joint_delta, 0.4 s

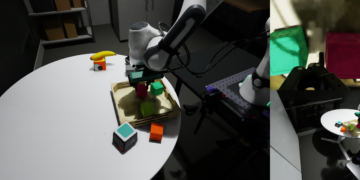R joints -13 34 -17 -117 14 147 64, 491 -300 42, 0 0 -100, 98 -20 0, 62. Camera 801 263 653, -31 -65 -70, -90 44 0

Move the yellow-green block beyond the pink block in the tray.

R504489496497496493503504
